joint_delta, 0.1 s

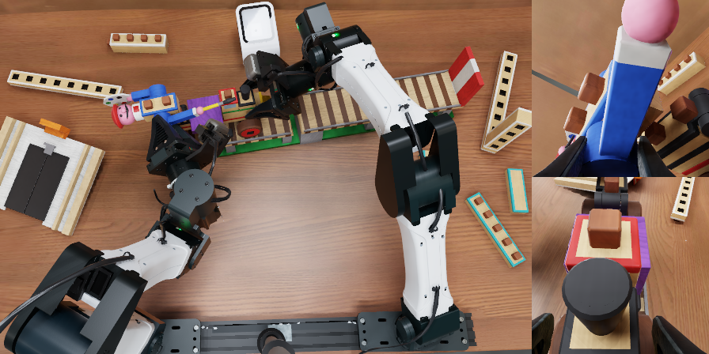R joints 19 134 114 -57 -59 -74, 424 46 149, -14 85 -50, 99 16 1, 56. L joints -29 88 21 63 -53 58, 357 195 197, 92 39 -5, 16 -48 -87, 29. Camera 22 33 910, 31 -2 -95, -3 -100 1

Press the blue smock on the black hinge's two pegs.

R504501497507501512501 L500500500500500500471
